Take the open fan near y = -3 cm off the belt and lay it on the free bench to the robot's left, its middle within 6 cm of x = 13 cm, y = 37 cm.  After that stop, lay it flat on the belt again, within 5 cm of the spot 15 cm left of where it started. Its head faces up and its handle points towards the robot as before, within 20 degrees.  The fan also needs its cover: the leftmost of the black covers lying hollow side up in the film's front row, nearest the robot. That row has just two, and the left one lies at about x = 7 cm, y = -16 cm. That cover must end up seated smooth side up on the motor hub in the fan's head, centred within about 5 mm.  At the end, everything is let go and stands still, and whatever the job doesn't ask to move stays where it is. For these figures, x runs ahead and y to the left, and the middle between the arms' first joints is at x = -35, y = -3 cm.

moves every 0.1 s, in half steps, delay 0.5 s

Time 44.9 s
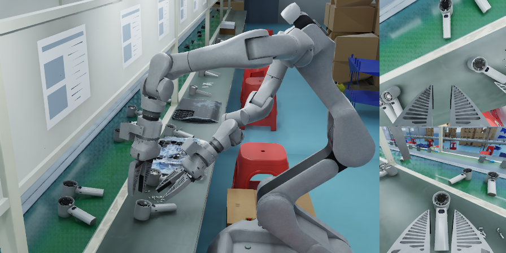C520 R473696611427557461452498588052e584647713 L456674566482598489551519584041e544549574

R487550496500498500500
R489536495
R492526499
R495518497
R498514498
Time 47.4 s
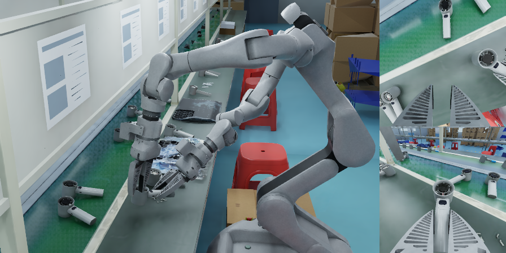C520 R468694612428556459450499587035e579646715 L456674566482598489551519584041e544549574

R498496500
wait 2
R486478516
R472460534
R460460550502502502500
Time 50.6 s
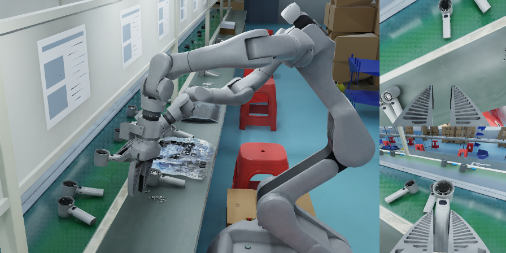C520 R424685667423558475468499595035e560641732 L456674566482598489551519584041e544549574

R462534544
R472554532
R484550518
R489550512
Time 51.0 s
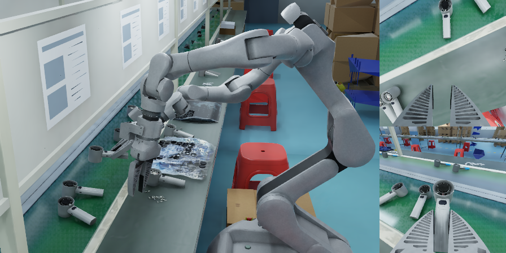C520 R416688678423559477472500596035e557638733 L456674566482598489551519584041e544549574

R489560508
R495544505
R498528498
R499528494
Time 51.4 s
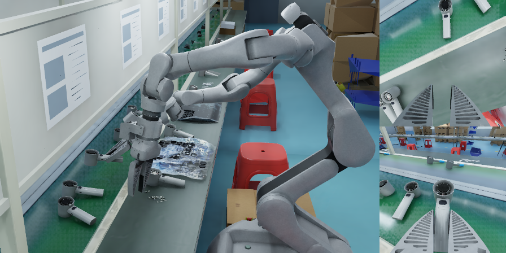C520 R411696684422559479474501597035e556637733 L456674566482598489551519584041e544549574

R501528496
R499518494
R499510494
R501506494
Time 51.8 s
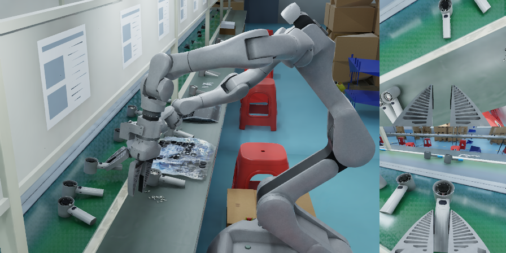C520 R409706686422559479475501597035e555636730 L456674566482598489551519584041e544549574

R501502494502498502518
R501500494502498502518
R501502496502498500511
hold
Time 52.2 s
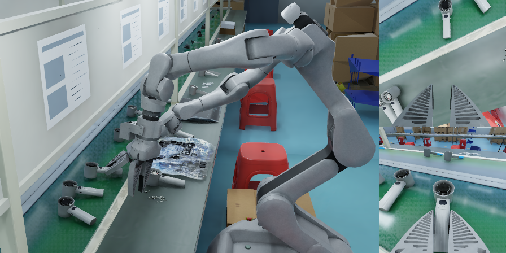C520 R409710686422559479475501597035e555635728 L456674566482598489551519584041e544549574

hold
R502504498
hold
R506476499
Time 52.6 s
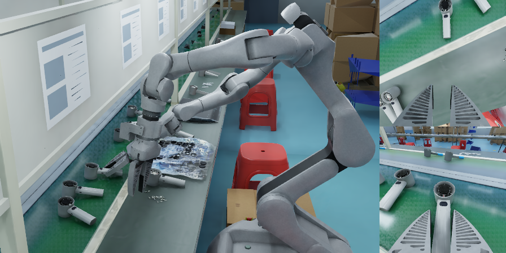C520 R409709685422559479474500597050e555635728 L456674566482598489551519584041e544549574

R512450500
R530434510
R543424516
R551420517e536532529
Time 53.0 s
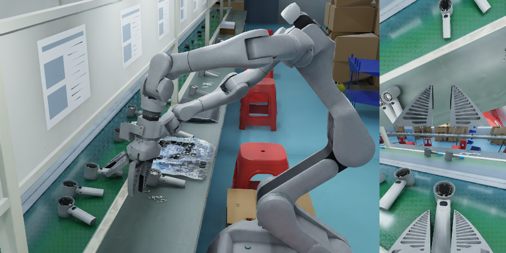C520 R409710685422559479474500597050e555636729 L456674566482598489551519584041e544549574

R555422517e535528517
R539464507
R516498502
R505508505
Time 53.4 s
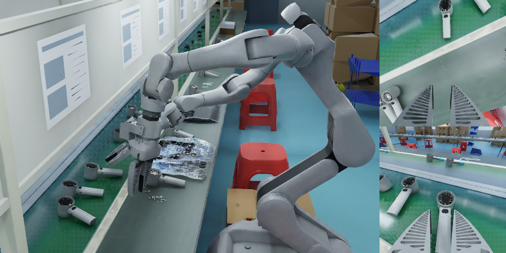C520 R415692685421558479473499596050e559640736 L456674566482598489551519584041e544549574

R503504506
R501502504
hold
hold
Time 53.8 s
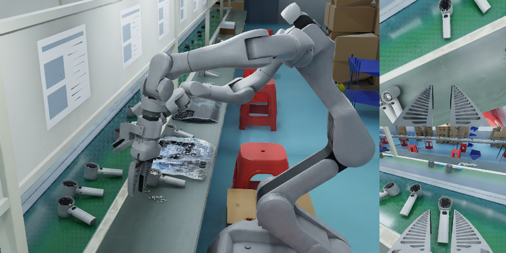C520 R420684686422558479473499596050e562643738 L456674566482598489551519584041e544549574

hold
hold
hold
hold
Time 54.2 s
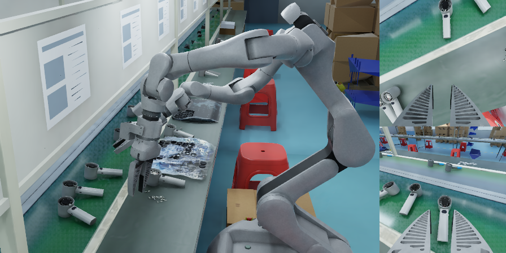C520 R420684687422559479473499596050e562643739 L456674566482598489551519584041e544549574

hold
hold
hold
hold
